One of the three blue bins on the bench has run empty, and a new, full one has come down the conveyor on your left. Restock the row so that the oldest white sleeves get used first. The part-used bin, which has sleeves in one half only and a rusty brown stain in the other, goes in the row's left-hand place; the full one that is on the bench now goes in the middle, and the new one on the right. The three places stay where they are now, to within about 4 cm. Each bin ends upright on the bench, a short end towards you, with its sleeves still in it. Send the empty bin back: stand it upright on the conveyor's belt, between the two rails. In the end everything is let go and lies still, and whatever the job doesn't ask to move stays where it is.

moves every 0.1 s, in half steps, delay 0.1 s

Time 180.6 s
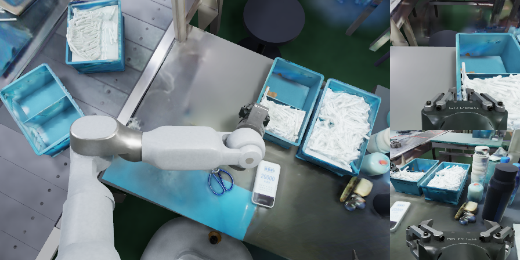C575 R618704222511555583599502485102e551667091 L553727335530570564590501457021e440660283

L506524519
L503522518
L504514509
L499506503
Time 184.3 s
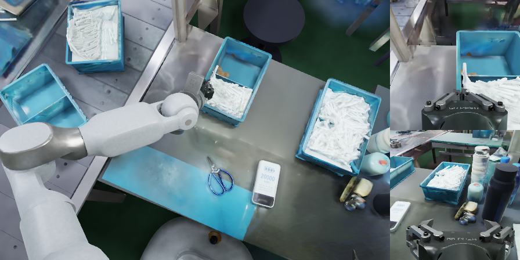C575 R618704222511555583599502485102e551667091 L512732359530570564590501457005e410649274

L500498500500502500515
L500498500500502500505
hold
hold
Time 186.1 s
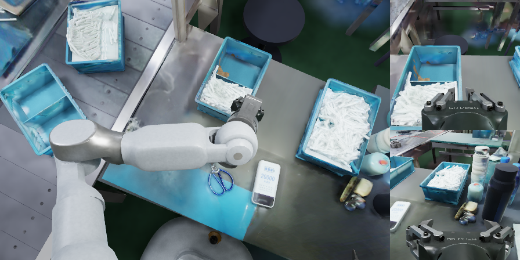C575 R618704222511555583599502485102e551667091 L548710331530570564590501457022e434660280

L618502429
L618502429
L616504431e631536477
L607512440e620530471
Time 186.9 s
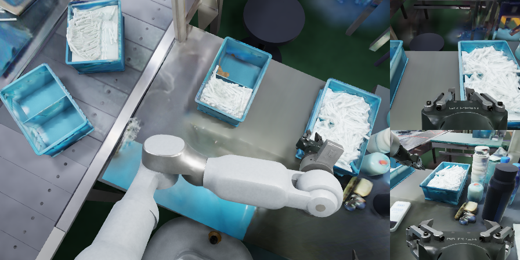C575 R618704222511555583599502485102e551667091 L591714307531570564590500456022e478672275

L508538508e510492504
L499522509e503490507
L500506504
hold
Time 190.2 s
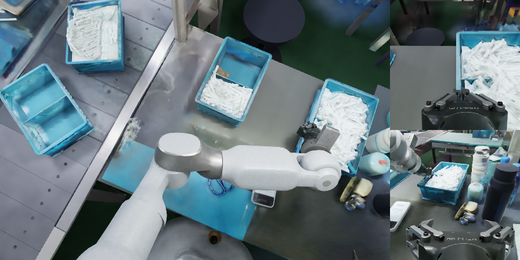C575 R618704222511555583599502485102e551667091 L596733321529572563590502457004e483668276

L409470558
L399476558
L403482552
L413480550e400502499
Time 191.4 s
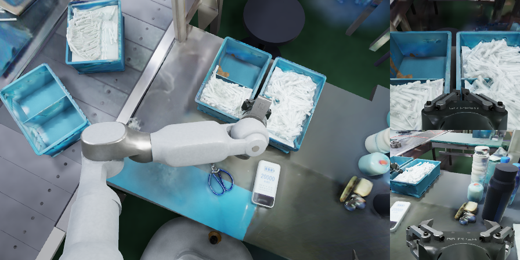C575 R618704222511555583599502485102e551667091 L555733341529572563590502456004e444666280

L503504507
L502498506
L502498504
L502498504
L502498504
L502498504
hold
L501498502500500500514
L501498502500500500508
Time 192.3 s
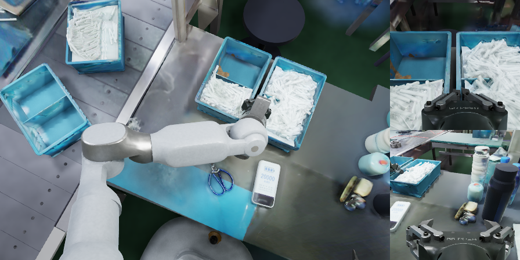C575 R618704222511555583599502485102e551667091 L556734342530571564590501457005e444666280

L500498500500500500506
hold
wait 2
L498484494
L497464493
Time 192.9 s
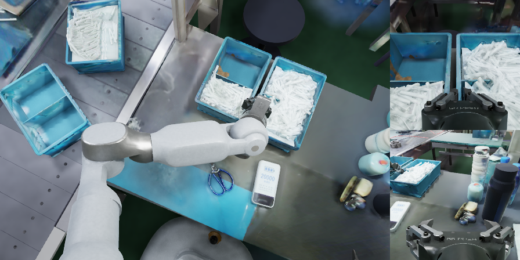C575 R618704222511555583599502485102e551667091 L556733342530571564590501457012e444665280

L495430489
L494410485
L474412494
L451426501
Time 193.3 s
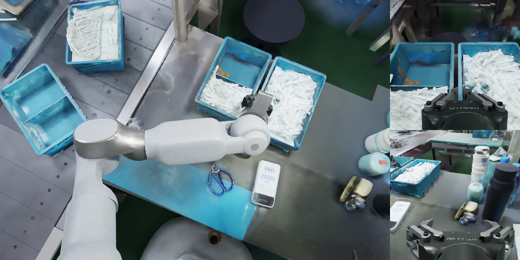C575 R618704222511555583599502485102e551667091 L553720340529571564590501457012e440662281

L410450514500494500500
L390464522499488498500
L375484529500486500500
L372494530502488499500e402472459
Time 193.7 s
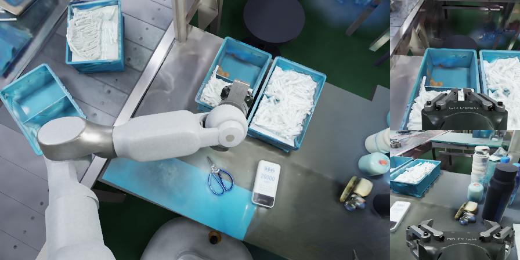C575 R618704222511555583599502485102e551667091 L533711345526571566593501463012e424655279

L369500529500490500500e404470452
L366500533500490500500
L367498534500488500500
L364500533500488500500
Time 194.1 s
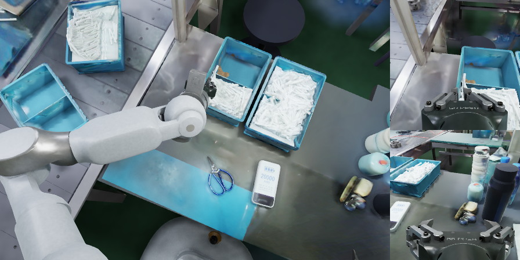C575 R618704222511555583599502485102e551667091 L505711352520571568596501471012e405646270

L367498534500488500500
L365500535500488500500
L364500538500488500500e449444452
L358502538500486500500e457444455
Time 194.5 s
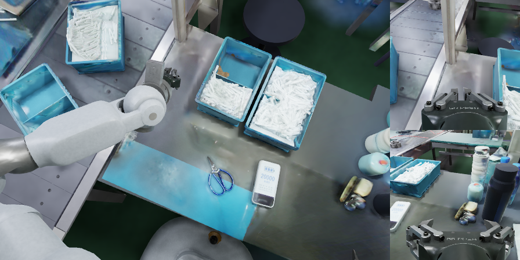C575 R618704222511555583599502485102e551667091 L478710359515570569598500478012e392633261

L360500537500486500500
L358500538501486502500
L358500538501486502500
L357504536499486503500
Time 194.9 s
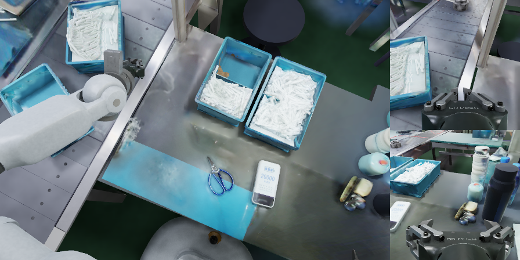C575 R618704222511555583599502485102e551667091 L450710366509570571599500487012e385621253

L356504539499486503500
L354502540500486500500
L351502539500486500500
L349502538499486503500
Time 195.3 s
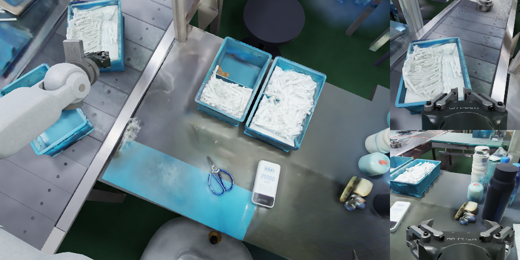C575 R618704222511555583599502485102e551667091 L423710374503570571600500496012e383613250

L360506537499484503500
L367510539501482502500
L397520535500488500500
L419528530
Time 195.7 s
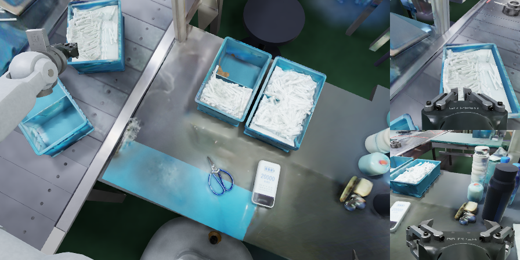C575 R618704222511555583599502485102e551667091 L397712382496570571600500505012e383614250

L452528525
L471524519
L489512511
L495502504
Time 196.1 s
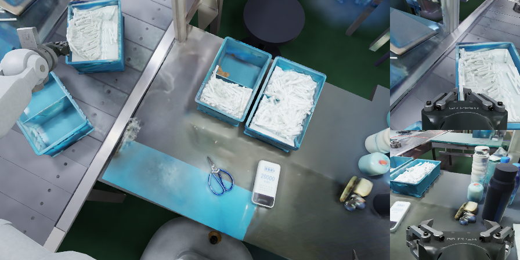C575 R618704222511555583599502485102e551667091 L388717386495571571600501507012e384620253

L499496503
hold
hold
hold
L499508513500502500510
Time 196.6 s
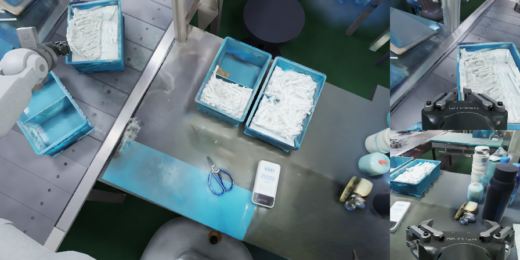C575 R618704222511555583599502485102e551667091 L388717386495571571600501507012e384621253

L496518526500502500510
L495524528500500500507
L492524527
L494522526
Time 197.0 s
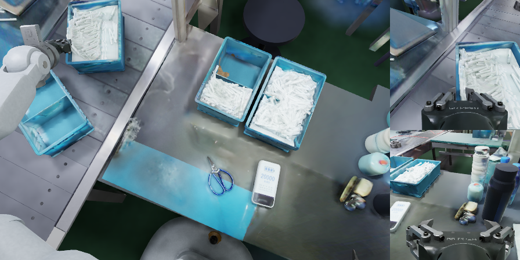C575 R618704222511555583599502485102e551667091 L388721391495571571600501505021e387627256

L494524526
L494522526
L493524525
L493524525
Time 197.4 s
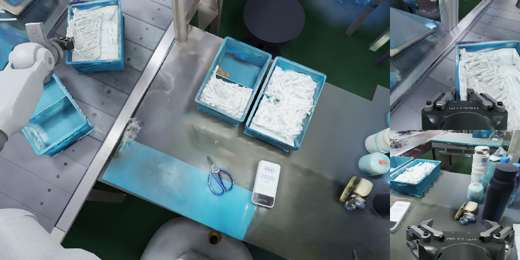C575 R618704222511555583599502485102e551667091 L388726396495571571600501505021e391634260

L493524525
L493522520
L494520516
L495512509
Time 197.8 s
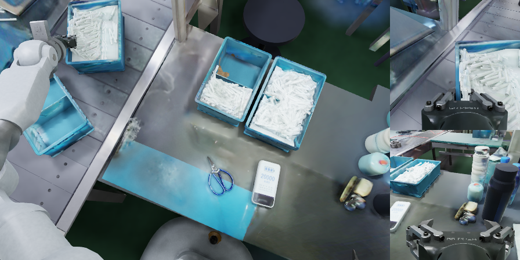C575 R618704222511555583599502485102e551667091 L387730401495571571600501505021e396640264

L496504502
hold
hold
hold
L499502498500500500479
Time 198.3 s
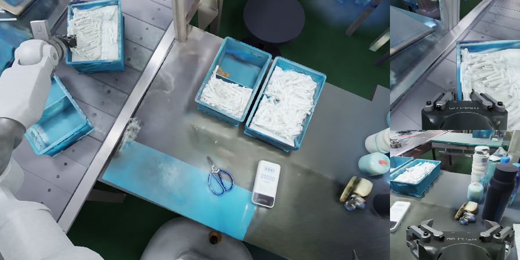C575 R618704222511555583599502485102e551667091 L387731402495571571600501506021e397641265

L500502500500500500479
L500500500500500500488
hold
hold
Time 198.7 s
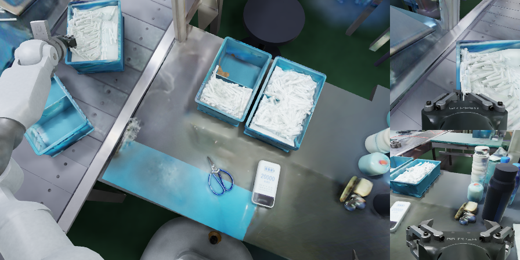C575 R618704222511555583599502485102e551667091 L387731402495571571600501506004e397641265

hold
L500480500
L500460500
L506420498
L515384500
L534372494507500495497
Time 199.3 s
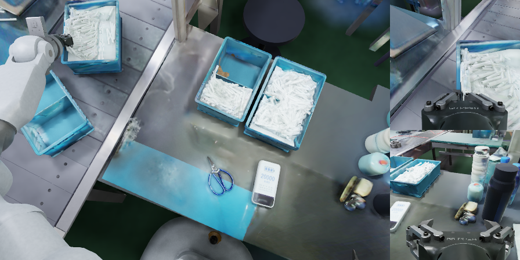C575 R618704222511555583599502485102e551667091 L386723399493573569600503507004e393636262

L548382486505502496497
L567404469503506497497
L574416460506506498497
L589432447504510498497
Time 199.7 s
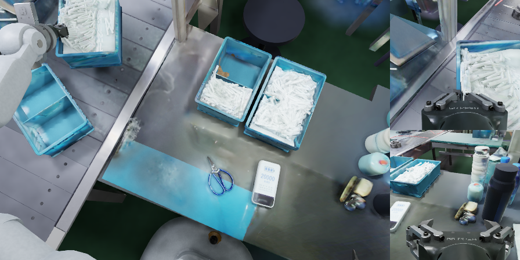C575 R618704222511555583599502485102e551667091 L393704393494572569600502507004e385622254

L601444436504514498497
L613464424503514497497
L617478418503514497497
L627486414504514498497e499438477
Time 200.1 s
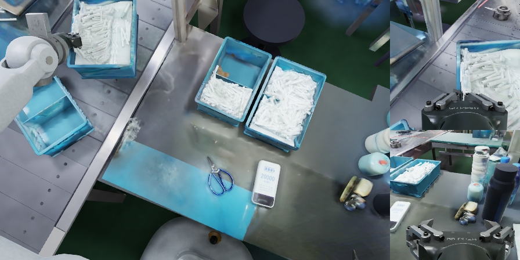C575 R618704222511555583599502485102e551667091 L410696378499572570600502500004e381608247

L631488414502512499497e503448486
L640484419501512497497
L645482426505512496497
L643482433505512496497
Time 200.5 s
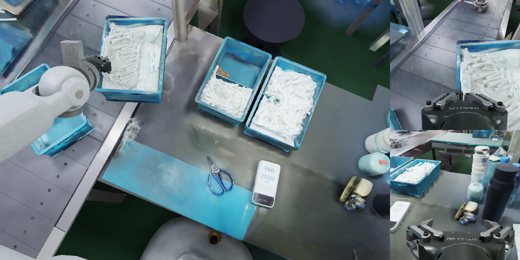C575 R618704222511555583599502485102e551667091 L434697360503572569600502494004e381601244

L647484438503512497497
L653480446505510496497
L653478451505512496497
L655478456504514494497
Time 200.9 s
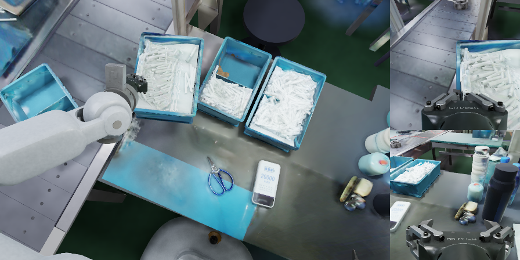C575 R618704222511555583599502485102e551667091 L461697346506572569599503488004e383613250

L653478462505512496497
L652476470505512496497
L656478473504512494497e594658554
L653478481505510496497e614640554
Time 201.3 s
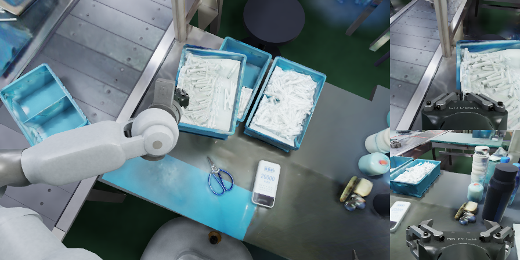C575 R618704222511555583599502485102e551667091 L491697337512572568598503479004e395640261

L651484482504510494497
L648482490505510496497
L648484492503508497497
L649484494503508497497e622484579
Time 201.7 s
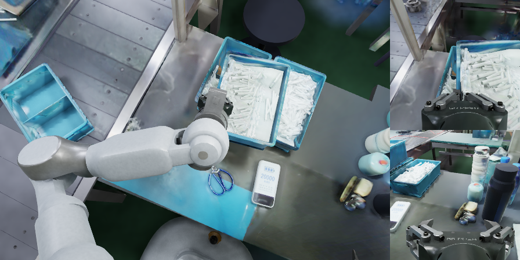C575 R618704222511555583599502485102e551667091 L521697332518572567596502472004e420661272

L646484497503508497497e614444584
L643482500504508498497
L647486494504508498497
L647488492502506499497e631480527
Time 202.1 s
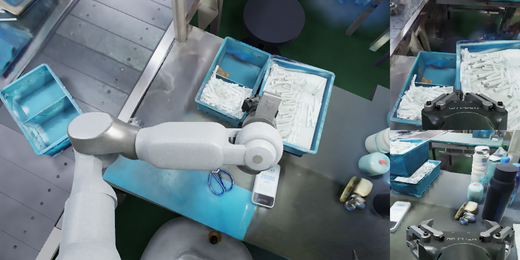C575 R618704222511555583599502485102e551667091 L552696329523572566594501466004e445657285

L644484498504506498497e629480517
L643482499503506497497
L642486497503506497497
L628492500503506497497
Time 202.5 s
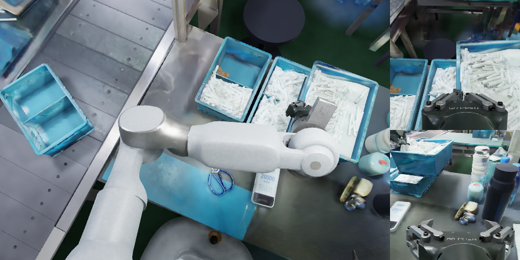C575 R618704222511555583599502485102e551667091 L581696325527572564592501460004e471655287

L611496501501506497497
L572518506e560476492
L547532508e537482495
L520566511
